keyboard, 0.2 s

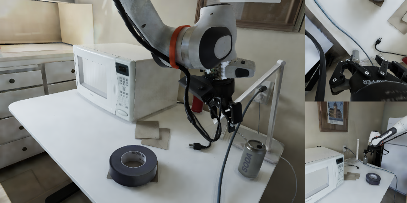R 242 290 542, 27 96 7, -30 1 95, 87. Camera 479, 3 39 92, 100 -7 0

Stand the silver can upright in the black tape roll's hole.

> d20 r4 e3 l1
